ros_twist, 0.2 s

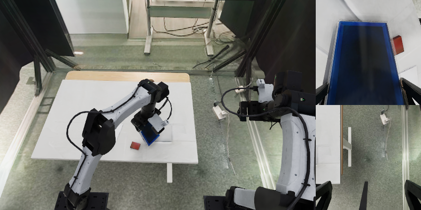R 274 -349 305, 45 1 -90, 1 -100 -1, 98. L 328 61 104, -6 14 -99, -77 62 13, 86. Camera -109 -2 903, 57 1 -82, 3 -100 1

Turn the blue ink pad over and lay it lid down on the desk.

right_twist: {linear: {x: 0.000, y: 0.000, z: 0.000}, angular: {x: 0.00, y: 0.00, z: 0.00}}
right_gripper: {position: 0.098}
left_twist: {linear: {x: -0.002, y: -0.013, z: 0.032}, angular: {x: 0.42, y: -0.47, z: -0.27}}
left_gripper: {position: 0.083}
